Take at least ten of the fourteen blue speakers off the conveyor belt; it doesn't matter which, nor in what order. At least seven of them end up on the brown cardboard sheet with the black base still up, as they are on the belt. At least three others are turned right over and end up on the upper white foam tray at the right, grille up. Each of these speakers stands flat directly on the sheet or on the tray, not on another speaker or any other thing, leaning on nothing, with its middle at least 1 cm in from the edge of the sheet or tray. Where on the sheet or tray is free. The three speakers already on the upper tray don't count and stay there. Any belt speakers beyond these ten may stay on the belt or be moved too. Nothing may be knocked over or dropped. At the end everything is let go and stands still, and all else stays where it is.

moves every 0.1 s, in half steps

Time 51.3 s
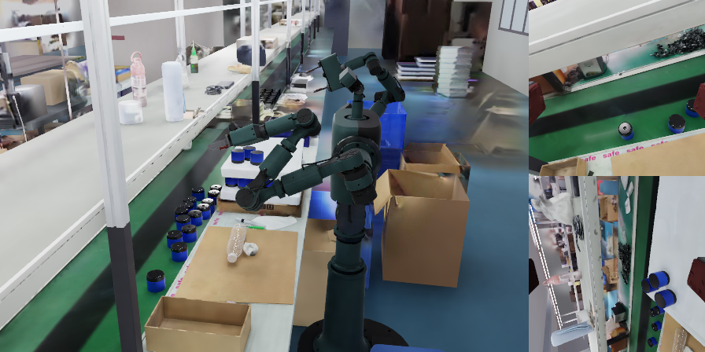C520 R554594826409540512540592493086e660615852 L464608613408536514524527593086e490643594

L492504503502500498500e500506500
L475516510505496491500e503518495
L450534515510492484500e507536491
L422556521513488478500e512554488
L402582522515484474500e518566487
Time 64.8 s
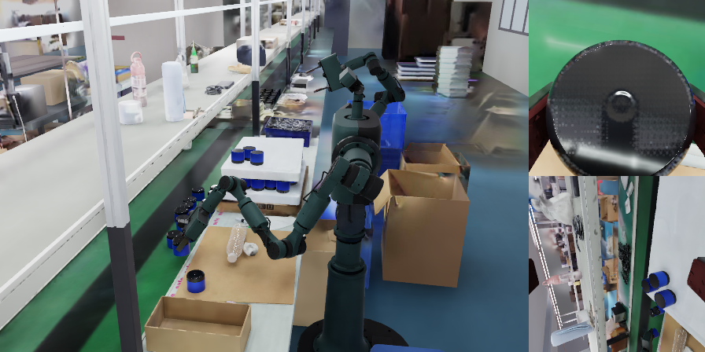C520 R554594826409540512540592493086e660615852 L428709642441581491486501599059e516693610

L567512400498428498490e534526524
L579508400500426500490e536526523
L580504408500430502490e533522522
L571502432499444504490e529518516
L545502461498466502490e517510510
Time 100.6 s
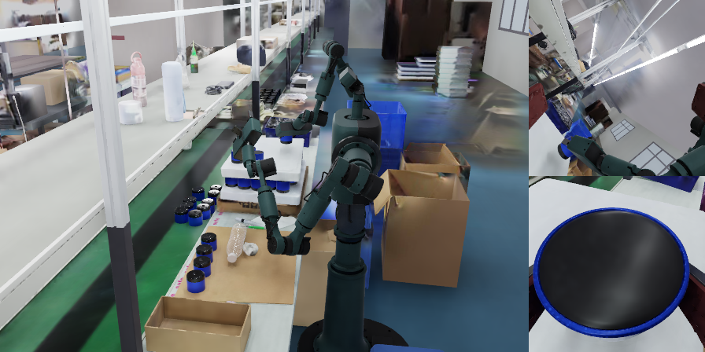C520 R528660828475554580596501530059e574553775 L482616732489459591550419469084e516693616

R500528500
R502528500
R502522500
R500514500
R500510500
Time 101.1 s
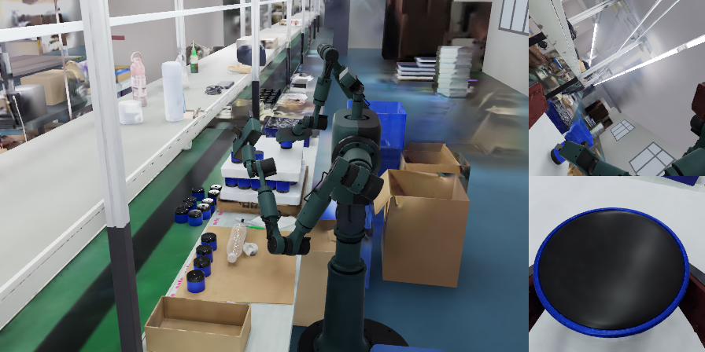C520 R528665828475554580595500530059e568557771 L482616732489459591550419469084e516693616

R500506500500500500518
R500502500500500500518
R500500500500500500509
hold
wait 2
R500488500
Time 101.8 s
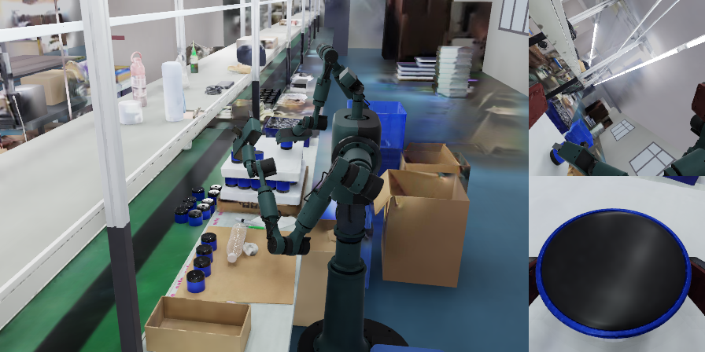C520 R528666828475554580595500530076e568557771 L482616732489459591550419469084e516693616

R500476500
R500472500
R500472500
R500474498
R500480498
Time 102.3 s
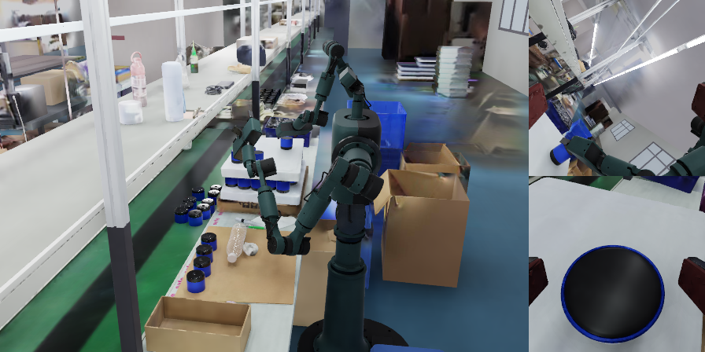C520 R528659828475554580595500530076e575553776 L482616732489459591550419469084e516693616

R500480500
R500476500
R500474500
R500472500
R500472500
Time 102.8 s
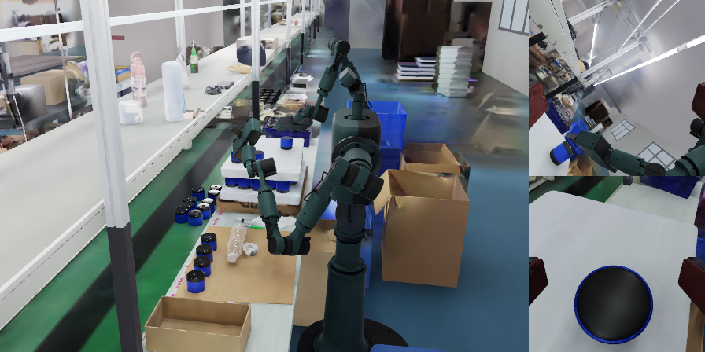C520 R528652828475554580595500530076e581550780 L482616732489459591550419469084e516692616

R500480500
R500492500
hold
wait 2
L487518510492496503500e499498504
L454572533474484518500e497496506
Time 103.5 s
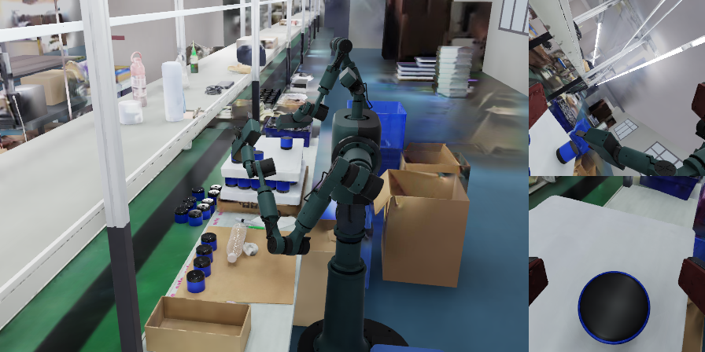C520 R528650828475554580595500530076e583549781 L479620734487464592553419476084e516692617

L410640553450470533500e493492509
L378696551429464544500e489488512
L358734526414464552500e488484512
L353750490406468553500e488484512
L364736454406476547500e488484514
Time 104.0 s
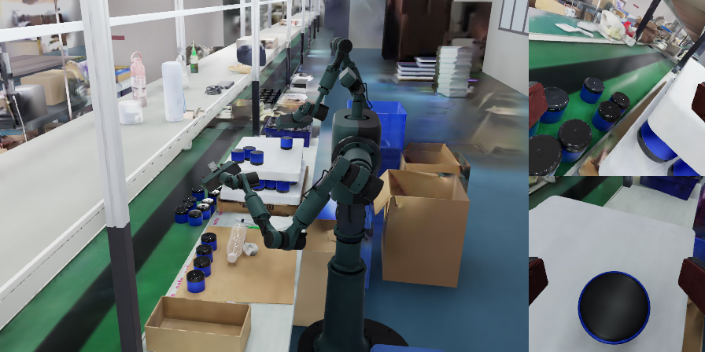C520 R528650828475554580595500530076e583549781 L444679739461525588580462546084e513689619

L385702431412484538500e490486514
L417646429431492528500e491488511
L455582452460496516500e495494505
L483526482487498506500e498498502
L497504496
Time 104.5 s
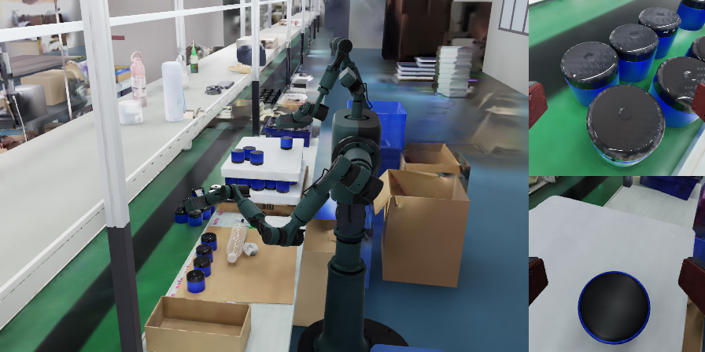C520 R528650828475554580595500530076e583549781 L428707726448551569580500560084e512687621

hold
hold
hold
L503510506500510500492
L507522509500520500492
L503512506500512500500
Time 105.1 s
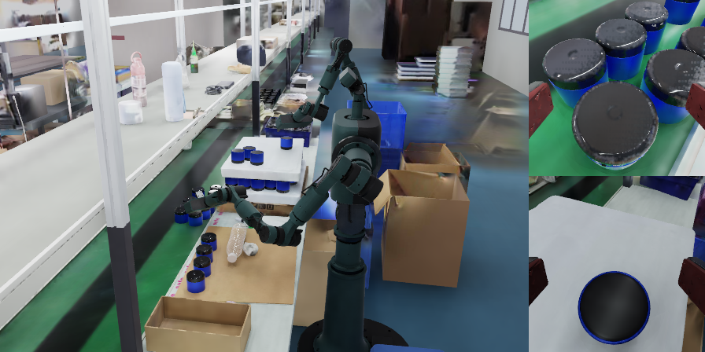C520 R528650828475554580595500530076e583549781 L429709728454551573585500553077e509685619

L498514500
L500524500
L500526500
L502528500
L500528500
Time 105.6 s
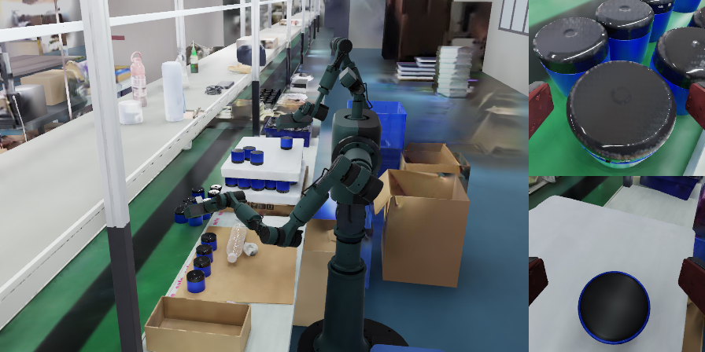C520 R528650828475554580595500530076e583549781 L429715727454551573585500553077e510685619

L500520500
L500512500
L500510500
L500506500500500500467
L502500500500500500467
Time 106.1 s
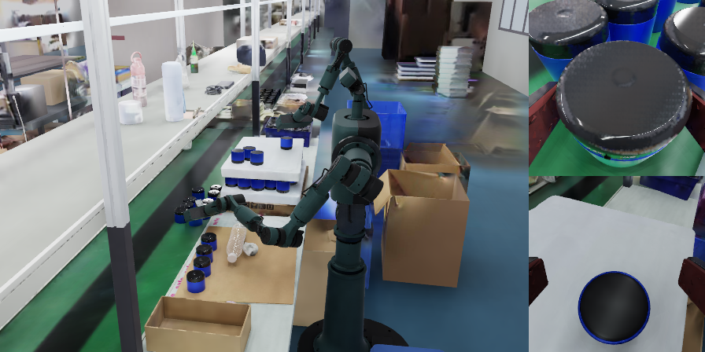C520 R528650828475554580595500530076e583549781 L429718727454551573585500553060e510686619

L502498500500500500483
L500502500500500500486
L500500502500500500486
L500500500500500500486
L500488500
L500476500
L500474500
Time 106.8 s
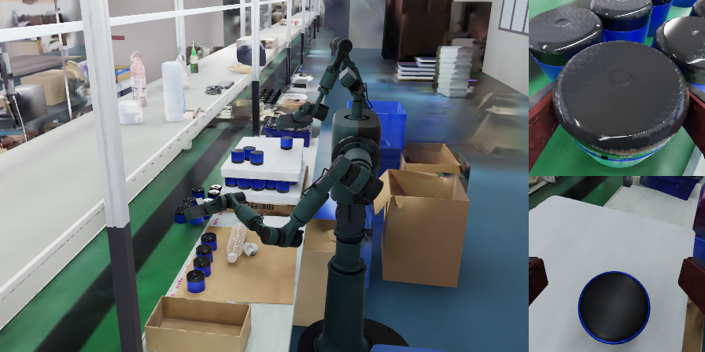C520 R528650828475554580595500530076e583549781 L429715728455551573585500553059e510686619

L500472500
L500472500
L500472500
L500472500
L498472500
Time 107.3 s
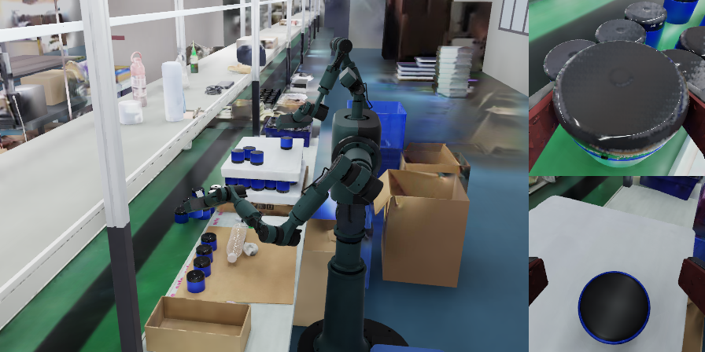C520 R528650828475554580595500530076e583549781 L429708728455551573585500553059e509684619

L498472500
L500472500
L500484500
hold
hold
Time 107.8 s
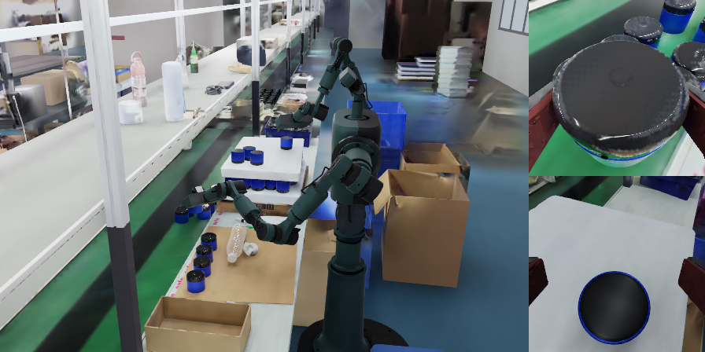C520 R528650828475554580595500530076e583549781 L429703728455551573585501553059e508683619

hold
L505490509506500497490e500500502
L523458531525500490490e504506501
L544414554548498481490e512514500
L561376562565500473490e516520502
L574344556576504465490e520524501
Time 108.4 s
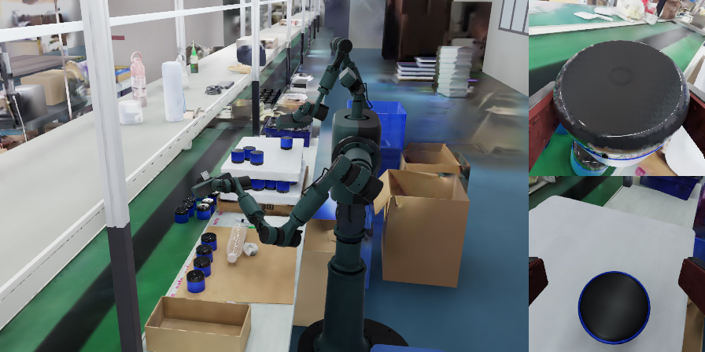C520 R528650828475554580595500530076e583549781 L440681739461525589582465546059e510686619

L582320539585506458490e524526501
L582304511589510455490e526526500
L576312481584516454490e526526500
L565328461577520457490e524524501
L549358449565518463490e520520501
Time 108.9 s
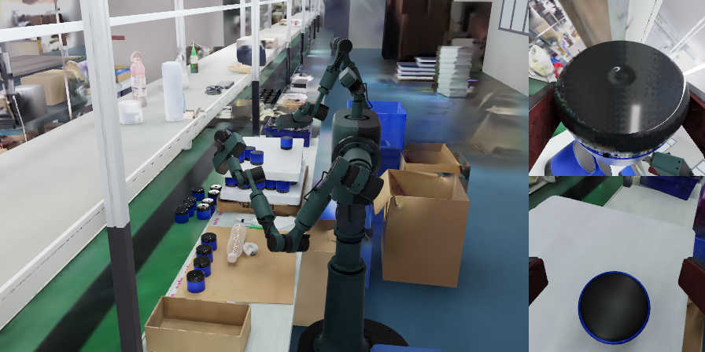C520 R528650828475554580595500530076e583549781 L460631737471466589557419487059e516692619

L536396451550516471490e518516500
L522440467528510486490e510508501
L509482489509504495490e504504499
hold
hold
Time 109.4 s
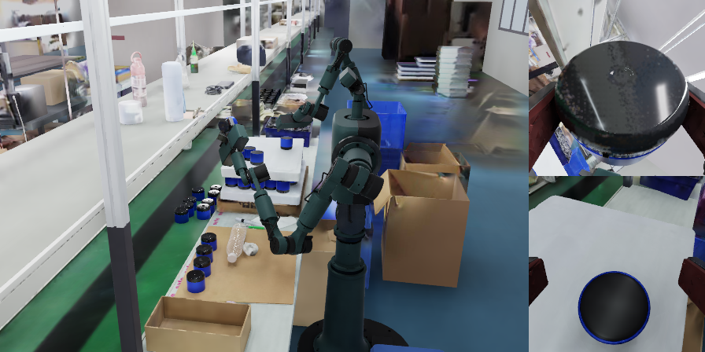C520 R528650828475554580595500530076e583549782 L464620731472452583547418469059e518694619

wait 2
R484506486491500507500e501500504
R444520443471502522500e497498510
R397526383445506540500e490498516
R358514324419508554500e491498523
R340484280401510558500e488498528
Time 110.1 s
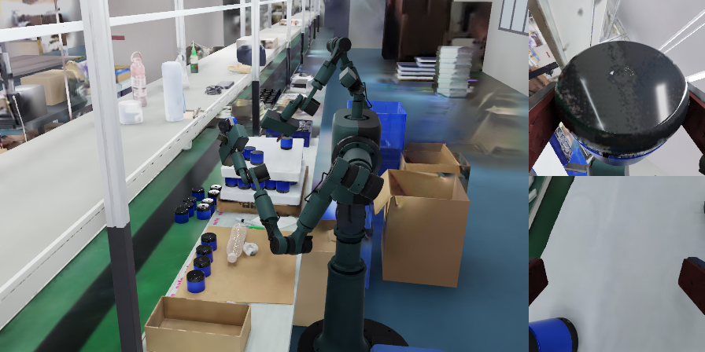C520 R502653797456575549589544513076e581549786 L464620731472452583547418469059e518694619

R341438256392512553500e486498528
R358396261391512545500e486500528
R384366288398510538500e487500526
R420370344419508527500e489500522
R457414411452504515500e494500513
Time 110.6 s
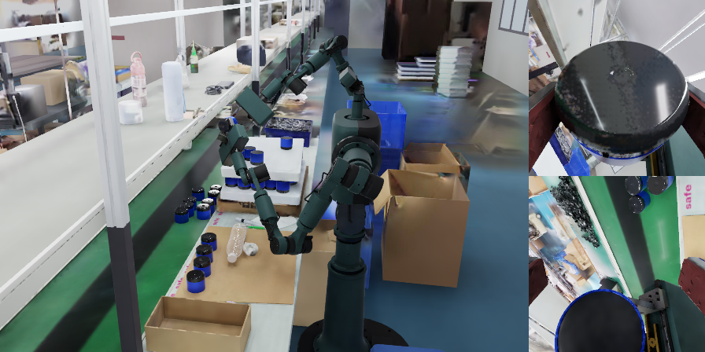C520 R471624743429569486567559454076e578548792 L464620731472452583547418469059e518694619

R486468470482500504500e497500505
R497496494
hold
hold
hold
R497498492500500500508
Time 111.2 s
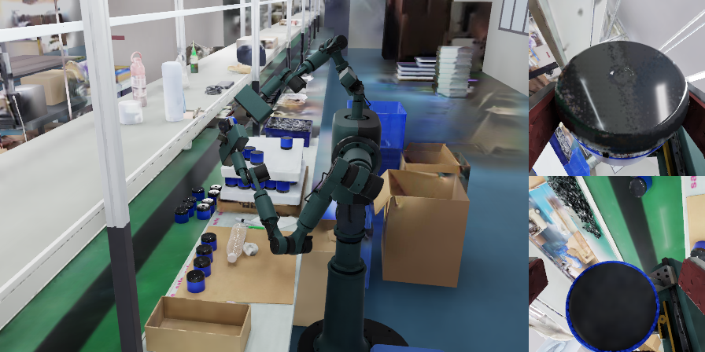C520 R470622741428568483566557451079e578549792 L464620731472452583547418469059e518694619

R492498485500500500508
R487500482
R487500478
R487500480
R487500482
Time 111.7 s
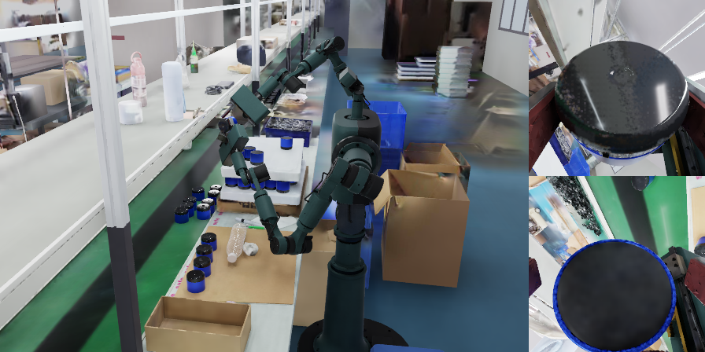C520 R467622736428568483566558452083e574550789 L464620731472452583547418469059e518694619

R488500484
R490500487
R495500491
R495500491
R497500494500500500461
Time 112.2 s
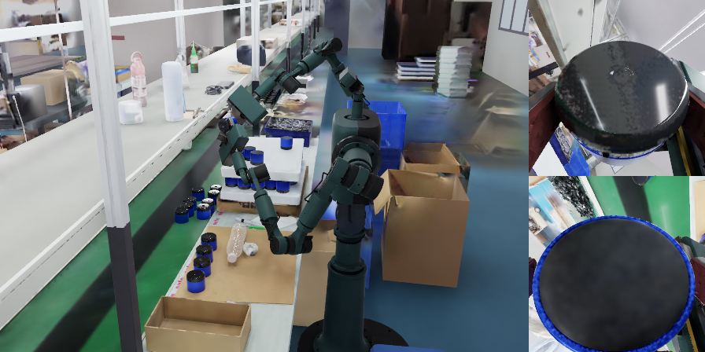C520 R465622733428568483566557452076e572551787 L464620731472452583547418469059e518694619

R500500500500500500461
R500500500500500500476
R500500500500500500487
R500500500500500500487
R500500500500500500487
L500500500500500500526
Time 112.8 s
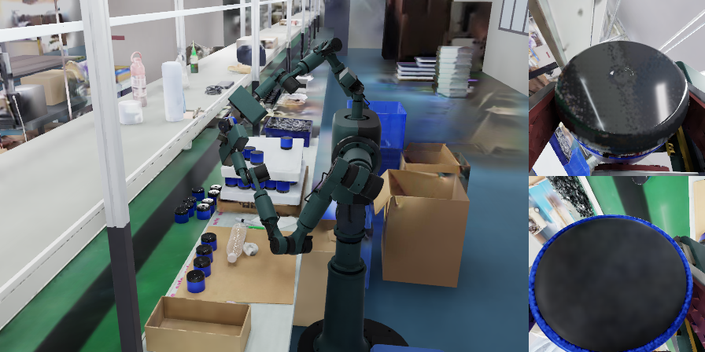C520 R465622733428568483566557451059e572551787 L464620731472452583547418469064e518694619

L500500500500500500526
L500500500500500498514
hold
hold
hold
R505494507 L495492493
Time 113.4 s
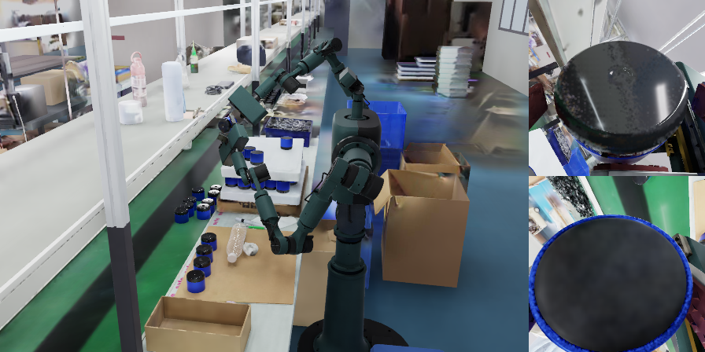C520 R465622733429568483566557451059e572551788 L463620731472452583547417469084e519694619

R510486515 L488484486
R513484518 L487482482
R513484518 L487484482
R510484517 L488486484
R505492509 L495492491
